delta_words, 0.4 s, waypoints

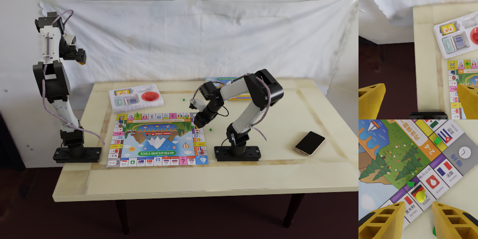R 103 881 1106, -37 88 29, 62 1 78, 35. L -485 594 1180, 1 87 48, 100 0 -1, 94. Camera 923, 0 61 79, 100 0 0

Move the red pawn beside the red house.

R left 1 up 17 near 108 tipnear 5 ccw 21 tipright 10 open 1 L right 0 tipaway 0
